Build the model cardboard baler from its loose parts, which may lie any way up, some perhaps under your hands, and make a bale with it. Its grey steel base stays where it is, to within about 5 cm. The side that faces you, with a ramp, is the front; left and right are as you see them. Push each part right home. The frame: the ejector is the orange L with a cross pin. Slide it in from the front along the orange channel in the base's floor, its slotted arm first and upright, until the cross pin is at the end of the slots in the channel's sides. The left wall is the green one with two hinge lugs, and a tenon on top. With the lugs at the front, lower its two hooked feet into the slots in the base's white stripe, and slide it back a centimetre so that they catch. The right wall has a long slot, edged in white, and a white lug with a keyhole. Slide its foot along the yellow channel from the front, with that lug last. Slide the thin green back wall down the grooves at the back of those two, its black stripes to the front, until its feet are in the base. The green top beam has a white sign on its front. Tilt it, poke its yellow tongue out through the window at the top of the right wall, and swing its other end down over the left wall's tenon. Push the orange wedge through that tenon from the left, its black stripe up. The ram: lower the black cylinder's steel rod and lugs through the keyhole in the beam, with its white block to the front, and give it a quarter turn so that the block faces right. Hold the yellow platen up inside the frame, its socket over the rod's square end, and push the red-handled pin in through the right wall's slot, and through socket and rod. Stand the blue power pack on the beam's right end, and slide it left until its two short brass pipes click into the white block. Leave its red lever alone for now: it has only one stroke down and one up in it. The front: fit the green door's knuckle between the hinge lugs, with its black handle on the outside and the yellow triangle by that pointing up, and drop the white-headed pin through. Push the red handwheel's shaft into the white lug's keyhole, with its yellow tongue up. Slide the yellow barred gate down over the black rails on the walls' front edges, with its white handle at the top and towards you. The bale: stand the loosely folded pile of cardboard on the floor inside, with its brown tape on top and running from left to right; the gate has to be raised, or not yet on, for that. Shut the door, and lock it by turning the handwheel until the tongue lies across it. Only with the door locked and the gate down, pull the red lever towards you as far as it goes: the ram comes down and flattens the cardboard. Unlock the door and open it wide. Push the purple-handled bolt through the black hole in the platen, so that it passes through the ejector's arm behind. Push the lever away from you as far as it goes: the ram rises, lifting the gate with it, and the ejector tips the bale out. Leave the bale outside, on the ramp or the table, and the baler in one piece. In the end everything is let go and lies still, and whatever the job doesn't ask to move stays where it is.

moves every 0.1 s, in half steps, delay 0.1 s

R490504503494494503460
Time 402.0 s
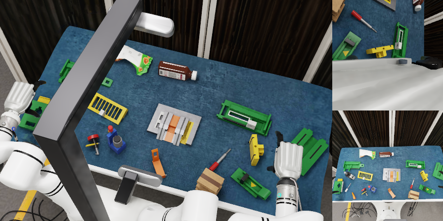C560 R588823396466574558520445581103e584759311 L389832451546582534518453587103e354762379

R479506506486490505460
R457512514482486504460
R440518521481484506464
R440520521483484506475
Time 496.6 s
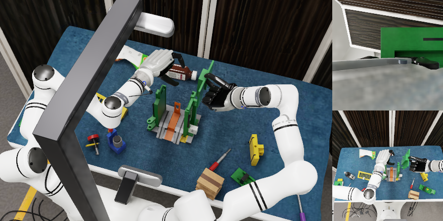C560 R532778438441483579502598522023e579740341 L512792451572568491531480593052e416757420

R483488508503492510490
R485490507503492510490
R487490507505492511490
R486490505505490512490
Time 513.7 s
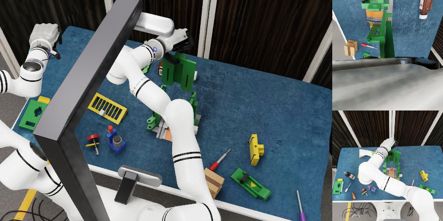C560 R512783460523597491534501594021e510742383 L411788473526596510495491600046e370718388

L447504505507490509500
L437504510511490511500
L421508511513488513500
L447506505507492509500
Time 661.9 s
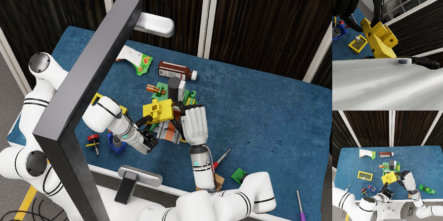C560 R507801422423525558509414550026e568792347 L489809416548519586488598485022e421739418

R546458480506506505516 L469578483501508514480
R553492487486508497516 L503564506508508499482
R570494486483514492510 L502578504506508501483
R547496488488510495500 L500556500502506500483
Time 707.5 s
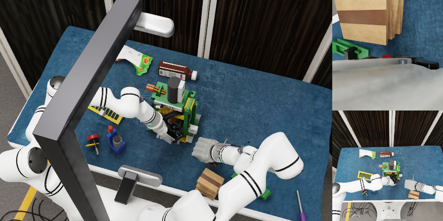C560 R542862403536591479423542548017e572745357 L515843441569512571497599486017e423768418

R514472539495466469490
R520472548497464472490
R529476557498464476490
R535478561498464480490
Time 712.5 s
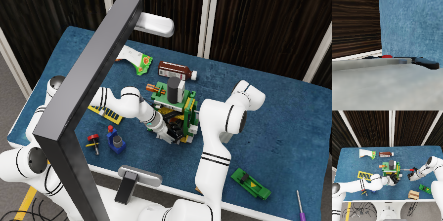C560 R553838434529550582483587453017e539732377 L515843441569512571497599486017e423768418

R488502503
R488502503
R486500505
R488500503
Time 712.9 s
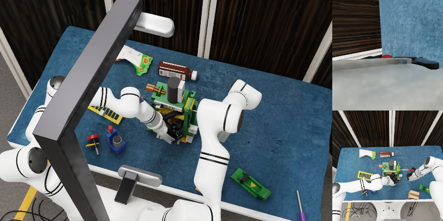C560 R550838435529550582483587453017e537732378 L515843441569512571497599486017e423768418

R488502503
R488502503
R488500503
R488500503
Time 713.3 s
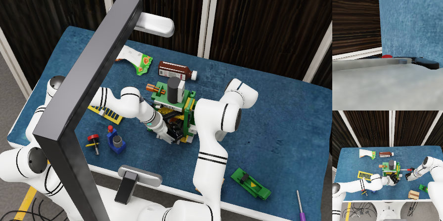C560 R548838435529550582483587453017e535732378 L515843441569512571497599486017e423768418

R486502503
R488502503
R488500503
R488500505
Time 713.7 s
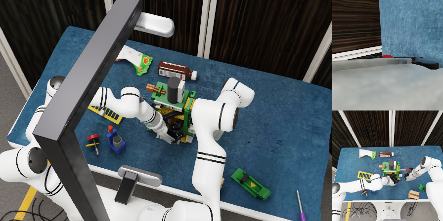C560 R545838436529550582483587453017e534732378 L515843441569512571497599486017e423768418

R488500505
R488500505
R488500505
R488500505
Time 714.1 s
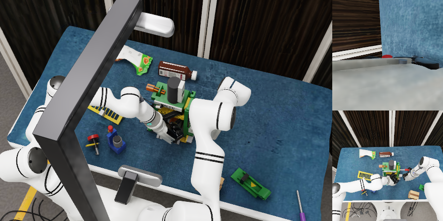C560 R543838437529550582483587453017e532732379 L515843441569512571497599486017e423768418

R488500503
R488500505
R488500505
R490500503
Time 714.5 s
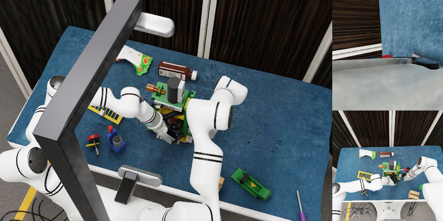C560 R541838438529550582483587453017e531732379 L515843441569512571497599486017e423768418

R492500501
R492502501
R492502503
R492500503
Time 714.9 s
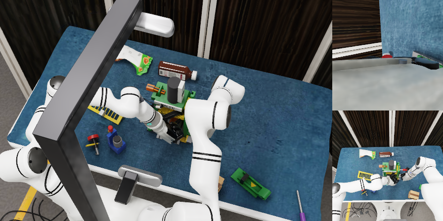C560 R539838438529550582483587453017e530732379 L515843441569512571497599486017e423768418

R492498503
R494500501
R496500502
hold
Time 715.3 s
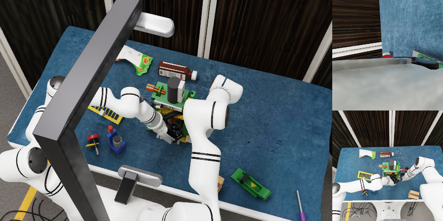C560 R538838439529550582483587453017e529732380 L515843441569512571497599486017e423768418

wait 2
R496500500
R496502502
R496502502
R498502502
R496502502
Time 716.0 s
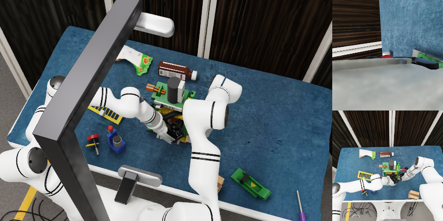C560 R537838439528550582483587453017e529733380 L515843441569512571497599486018e423768418

R494502503
R492502503
R492500503
R490500503
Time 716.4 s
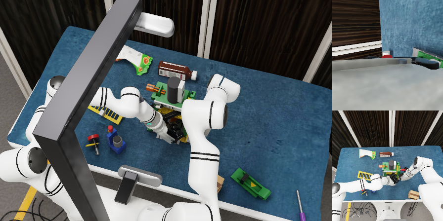C560 R536838440528550582483587453017e528733380 L515843441569512571497599486018e423768418

R492500503
R492500503
R492502503
R492502503
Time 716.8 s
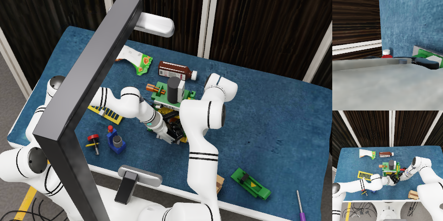C560 R534838441528550582483587453017e527733380 L515843441569512571497599486018e423768418

R494500501
R496500502
R496500502
R494500501
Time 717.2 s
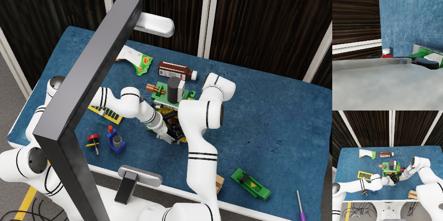C560 R533838441529550582483587453017e526733380 L515843441569513571497599486018e423768418

R494500503
R494500503
R500500500
hold
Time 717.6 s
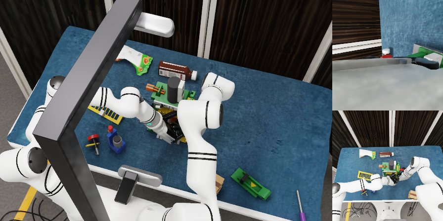C560 R532838441529550582484587453017e526733380 L515843441569513571496599486018e423768418

hold
hold
L502500500498500502516
L502500500498500502516
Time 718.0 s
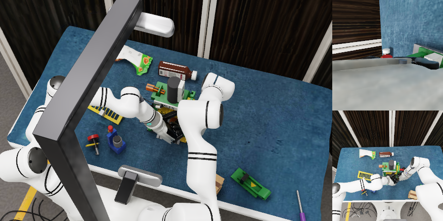C560 R532838441529550582484587453017e526733380 L515843441569513571496599486018e424768418

L500500500500500500513
L498502498500500500505
hold
L498504500
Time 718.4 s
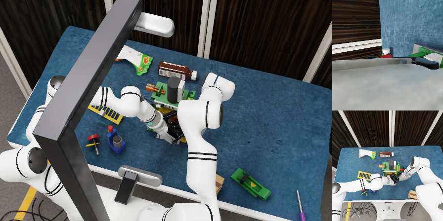C560 R532838441529550582484587453017e526733380 L516843441570513571496599486023e424767418

L498504500
L498504500
L498502498
L498502498
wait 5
R498500502
R496500502
R494500501
R492500503
R489500505
R489500505
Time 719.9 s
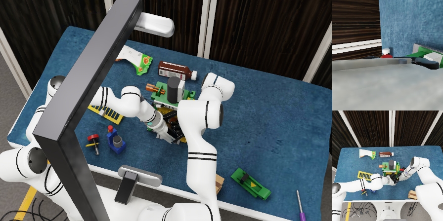C560 R532838441529550582483587453017e525733380 L516843441569513571496599486024e424767418

R500500500
hold
hold
hold
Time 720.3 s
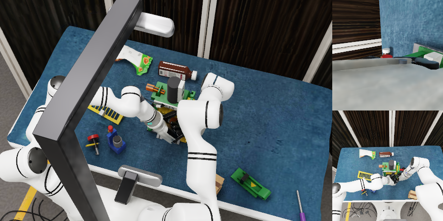C560 R532838441529550582483587453017e525733380 L516843441569513571496599486024e424767418

hold
R500500500
R498502502
R496502502
R494502503
R494502503
R494500503
R500500500
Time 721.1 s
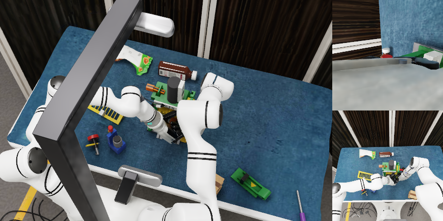C560 R531838441529550582483587453017e525734381 L516843441569513571496599486024e424767418

hold
R500498500
R500500500
R500500500500500500516 L492504473
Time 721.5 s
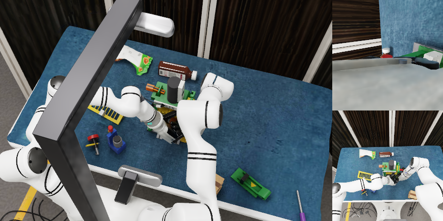C560 R531838441529550582483587453017e525733380 L516843441569513571496599486024e424767418

R500500500500500500516 L487508445
R499490492500500500513 L477500440508512505534
R499480484 L472488453515520509534
R496462478 L462468476519526514519
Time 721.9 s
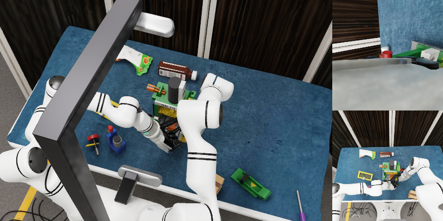C560 R530838439528551581482586452022e525732380 L512844432571513569493599488045e422766419

R495452471 L455454492521532516505
R498464478505510507519 L445450509523530516500
R500484480509520515519 L440452519521526516500
R503496488507518513511 L456468516513516509500
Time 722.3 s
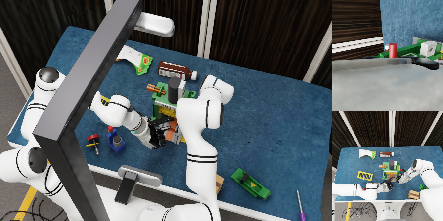C560 R528831434529550581477586455033e525723375 L503835429583513554482598505053e416758420

R507506489507520515505 L456470518513516509500
R507514489510524519500 L448464517517524512500
R511514485509520513500 L456470520515514509500
R513514487509520515500 L456472522515516507500
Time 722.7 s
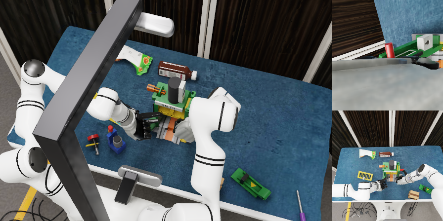C560 R527832432534549580461585464038e533721372 L494830432589515543475595518053e409749420

R513518487510524521500 L448468519519526510500
R517518488505520514500 L456476522513514507500
R519518488505522516500 L458480520515516507500
R515518487508526523500 L448476519519526512500
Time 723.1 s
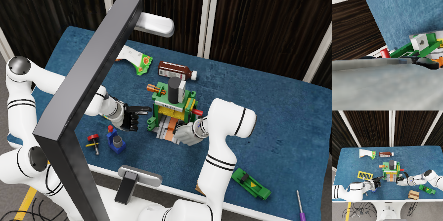C560 R528835430537549579447581475038e544723370 L485825435594517531473591532053e400743418

R524526478506534527500 L433476530525526514500
R526524480506534527500 L433480528523526512500
R528522480503534528500 L436486524523528512500
R528520480501534528500 L438488524525526512500
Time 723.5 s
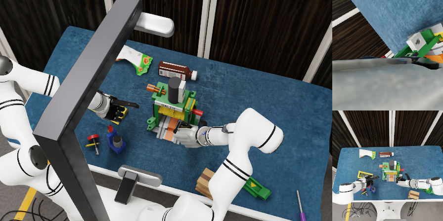C560 R530838427543551574430571491038e560730363 L473821439596522514474582552053e391737414

R528516480501532528500 L442492521525528512500
R526516480501532528500 L444496519523528514500
R526514480501532528500 L448500519523526514500
R524514478499532528500 L450502518525528512500
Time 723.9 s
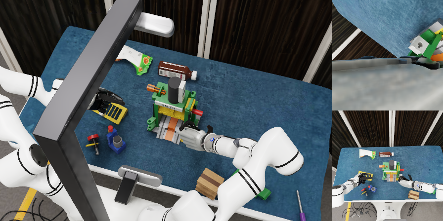C560 R534840425547558567418556510038e573739354 L462820443595531499479569569053e382733408

R524510478499532528500 L453504514525530512500
R524508480501532528500 L453506512523528512500
R524506480501532528500 L459508508523528512500
R526504480499532530500 L461512506525528514500
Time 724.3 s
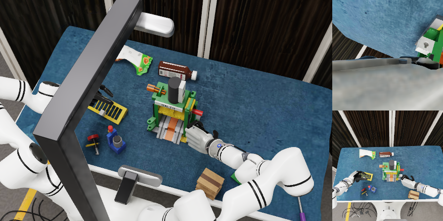C560 R539840422549566557413539529038e580747344 L453821445590541485489554584053e374732403

R526500480499530530500 L466512503525530514500
R528498482501530528500 L468514501523530512500
R528496482502530526500 L472516495521530512500
R528494482501532528500 L474518496523528512500
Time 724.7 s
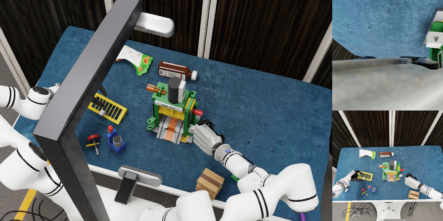C560 R545839419546574548415521548038e583752336 L446824446581553475504538592053e368735398

R530490483503530528500 L480518494523530512500
R532490483503530528500 L484518495523530512500e478524480
R534488483503530528500 L489516493523530512500
R534484485503530528500 L489522487523530514500
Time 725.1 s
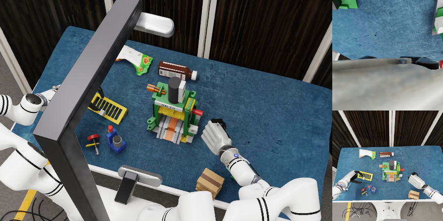C560 R551836417540582541425504566038e584755328 L442827445569565469521523595053e363741394

R537482485505528529500 L494522483523530514500
R539480486505528529500e502508458 L499520484523530512500
R543478486506528527500 L503520484523530512500
R543476486505528529500 L506522480523530512500
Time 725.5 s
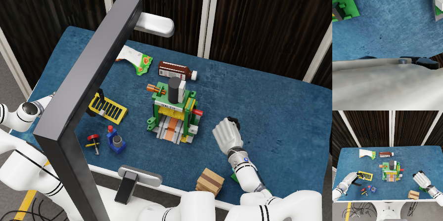C560 R559831415531587537441487580038e585756321 L441832441555577467540511591054e359747390

R545474486507528529500 L510524479523532512500
R547474486508528527500 L514526477521532512500
R547472488507526529500 L518526476521530512500
R549470488507526529500 L520528474521530512500
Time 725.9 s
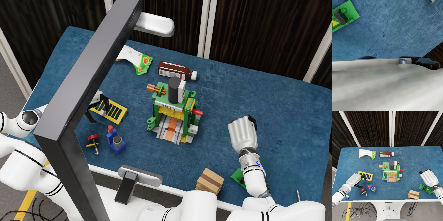C560 R568825413520591537462472588038e584755315 L444837437540586469559501581054e357755387

R551466489507524529500 L518530476519526510500
R549466488509524531500 L516530479515522507500
R551466491509524529500 L514532483510512505500
R551468491509524529500 L511536487504506504500
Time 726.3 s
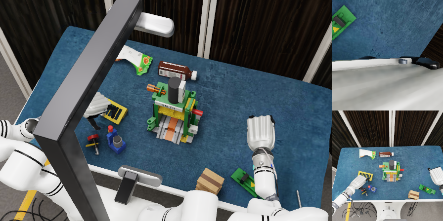C560 R578818412506591541485460591038e584752310 L448842433530592475572496569054e357763385

R531480493505514516500 L505524492
R525484494505512514500 L500508500
R524482496506512521500 L498500504
R531480495506514521500 L498500504
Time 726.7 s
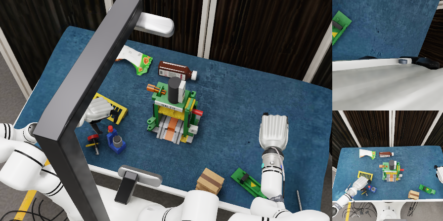C560 R584813411497589545502455589038e583750308 L449846431528592475573496568054e358767385

R527484494503512516500
R518488496503510514500
R512492497503508512500
R511494495503506510500
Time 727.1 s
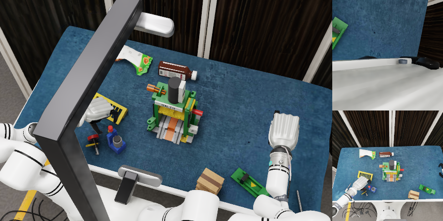C560 R589809411491587549515453587038e582748307 L449846431528593475573496568054e358767385

R511494495501506510500
R510494497501508512500
R508494499503510514500
R506496499503508512500
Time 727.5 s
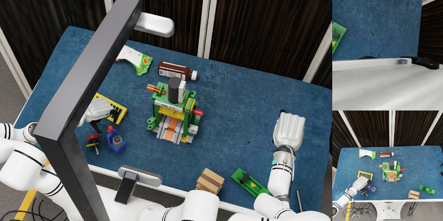C560 R592807410487585551524452585038e582747306 L449846431528593475573496568054e358767385

R502500498501504506500
R498502496
R498504498
R498504498
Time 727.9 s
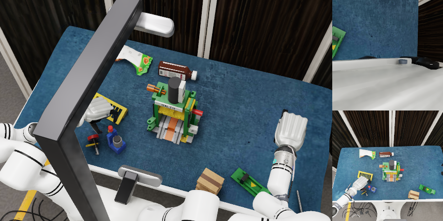C560 R592806410486584553528452583038e582747306 L448846431528593475573496568054e358767385

R498504498
R498504498
R498504498
R498504498
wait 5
L504514496
L509526493
